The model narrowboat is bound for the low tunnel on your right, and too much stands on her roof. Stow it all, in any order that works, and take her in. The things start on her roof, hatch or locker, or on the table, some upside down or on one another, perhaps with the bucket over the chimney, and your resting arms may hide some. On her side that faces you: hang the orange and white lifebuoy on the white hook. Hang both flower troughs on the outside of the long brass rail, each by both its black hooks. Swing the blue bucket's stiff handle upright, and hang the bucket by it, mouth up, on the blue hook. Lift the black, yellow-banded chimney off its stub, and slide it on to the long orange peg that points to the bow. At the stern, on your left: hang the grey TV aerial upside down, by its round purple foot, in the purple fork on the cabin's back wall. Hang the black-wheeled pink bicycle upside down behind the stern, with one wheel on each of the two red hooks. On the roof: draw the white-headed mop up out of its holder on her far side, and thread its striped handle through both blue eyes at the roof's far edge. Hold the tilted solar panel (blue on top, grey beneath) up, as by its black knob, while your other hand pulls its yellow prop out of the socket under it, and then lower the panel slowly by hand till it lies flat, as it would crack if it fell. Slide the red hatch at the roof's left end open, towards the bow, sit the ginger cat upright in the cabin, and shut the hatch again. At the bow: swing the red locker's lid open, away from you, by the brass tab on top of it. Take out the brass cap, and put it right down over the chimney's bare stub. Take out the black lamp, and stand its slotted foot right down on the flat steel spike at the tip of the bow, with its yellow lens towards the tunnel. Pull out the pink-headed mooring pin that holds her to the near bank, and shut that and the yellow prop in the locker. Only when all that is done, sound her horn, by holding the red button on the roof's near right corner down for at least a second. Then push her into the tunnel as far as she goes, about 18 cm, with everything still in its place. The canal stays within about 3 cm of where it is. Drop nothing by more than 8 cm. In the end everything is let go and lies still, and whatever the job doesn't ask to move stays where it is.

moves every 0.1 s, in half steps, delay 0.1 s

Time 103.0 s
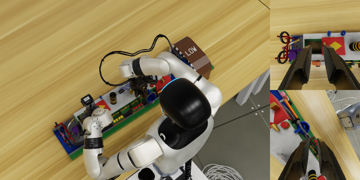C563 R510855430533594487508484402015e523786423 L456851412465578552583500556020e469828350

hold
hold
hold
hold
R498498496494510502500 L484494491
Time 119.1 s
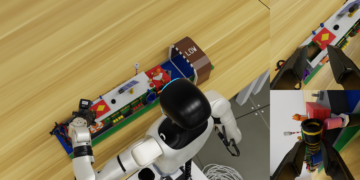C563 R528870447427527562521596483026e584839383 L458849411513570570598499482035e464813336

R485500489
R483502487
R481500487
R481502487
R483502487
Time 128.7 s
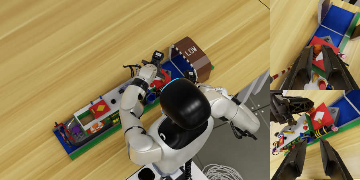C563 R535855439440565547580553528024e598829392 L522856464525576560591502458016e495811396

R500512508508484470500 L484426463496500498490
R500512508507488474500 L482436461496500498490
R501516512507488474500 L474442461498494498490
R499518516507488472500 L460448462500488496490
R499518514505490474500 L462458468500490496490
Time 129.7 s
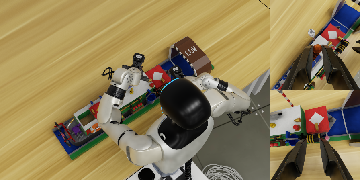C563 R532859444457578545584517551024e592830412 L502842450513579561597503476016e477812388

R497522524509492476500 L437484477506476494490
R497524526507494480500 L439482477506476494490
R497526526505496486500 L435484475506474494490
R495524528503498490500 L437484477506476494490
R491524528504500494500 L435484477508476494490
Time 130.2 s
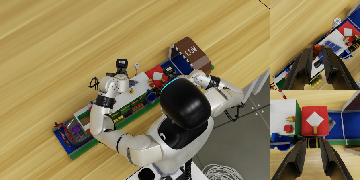C563 R530865449466582546582502557024e587831418 L484842443500578563600503497016e470815379

R488524531 L433484477508474496490
R490524531 L435484477508474496490
R495514522 L435484479508474496490
R499504516 L429484478508472494490
R499496512 L431484480508474496490
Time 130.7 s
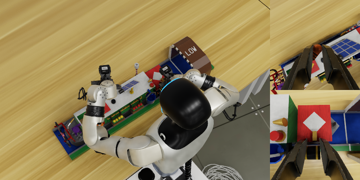C563 R528870452467582546582501557024e584832419 L469842437487577563598502517016e466816371

R499494512 L433490475508472496490
R499494510 L428496470506468496490
R499494510 L441496475506472496490
R501496510 L448504469506470498490
R500496508 L450518459506464500490
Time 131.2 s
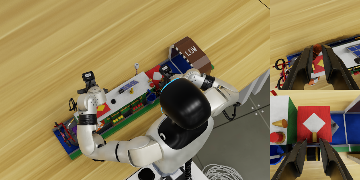C563 R528870452467582547582500557024e584832419 L456844430477577560593499537016e464818364

R500496506 L464508470506472500490
R500498504 L478510471508474502490e515536479
L484520465506472502490e523544477
L484524461506472502490
L480510471506474506490
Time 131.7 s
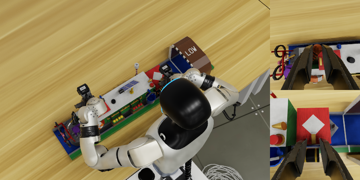C563 R528869453467582547582500557024e584832420 L452851422467577554584499554016e467825358

L487510477504480504490
L491508482504484504490
L491506484504486502490
L493504488504488502490
L491502488504488502490e516518495
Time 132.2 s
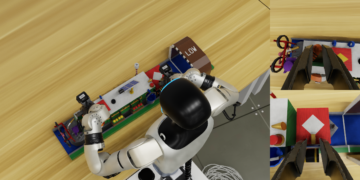C563 R528869453467582547582500557024e584832420 L451856416459577549577500564016e470830354

L493502488504490502490e516518497
L491502486502490502490
L489502487502490504490
L494500492502494502490
L494496496
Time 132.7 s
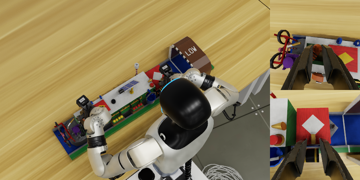C563 R528869453467582547582500557024e584832420 L450858414456577547573500568016e473833353

L496494498
L496494498
L496494498
L494494498
L496496498
hold
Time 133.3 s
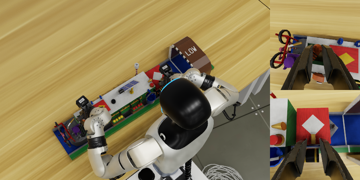C563 R528869453467582547582500557024e584832420 L450858414455576547572500569016e473833352

hold
hold
hold
L498512500
L494524498
L494534498
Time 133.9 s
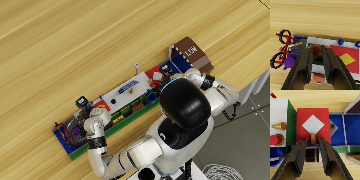C563 R528869453467582547582500557024e584832420 L449859414455575548572499569016e474833352

L496536498
L498524500
L500520502
L502522502
L502518500
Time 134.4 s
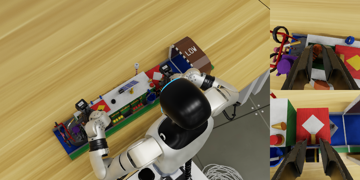C563 R528869453467582547582500557024e584832420 L448864413454575547572500570016e475834350

L502516500
L502518502
L502518500
L502520500
L504520500
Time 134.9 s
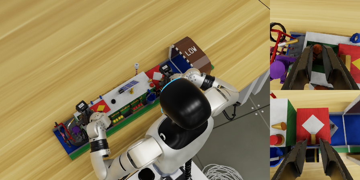C563 R528869453467582547582500557024e584832420 L448867413454575547572500570016e475835350

L502518502
L502512502
L502508500
L504504502
L504504500
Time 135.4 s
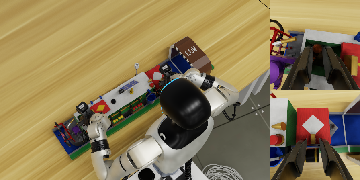C563 R528869453467582547582500557024e584832420 L449869413454576547572500570016e476835349

L502504500
L502504502
hold
hold
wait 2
R500500500500500500482 L500500502
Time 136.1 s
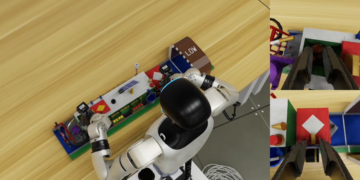C563 R528869453467582547582500557024e584832420 L449870413454576547572500570016e476835350

R500500500500500500482 L500504502
R500500500500500500493
hold
L500502500500500500514
L502502500500500500508
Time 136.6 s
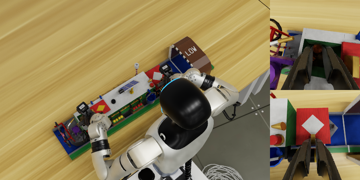C563 R528869453467582548582500557008e584832420 L449870414454575547572500570019e476836350

hold
hold
hold
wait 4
R494480508496500498500 L500478500
R487458519494500496500 L498456500
